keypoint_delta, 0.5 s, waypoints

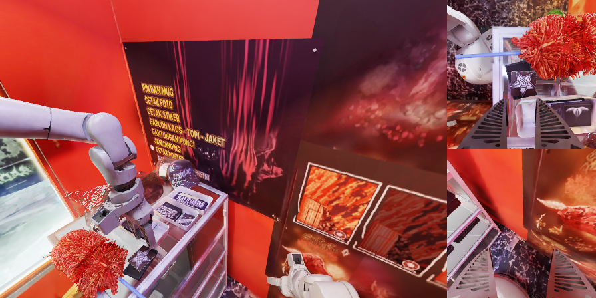R 250 857 381, -1 88 48, 100 2 -1, 119. L -265 565 371, 1 100 0, -86 1 52, 57. Base. Camera 644, 0 50 87, 100 0 0

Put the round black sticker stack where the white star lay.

R500500500505500500496500500 L607511633491499501503501504 B500500500
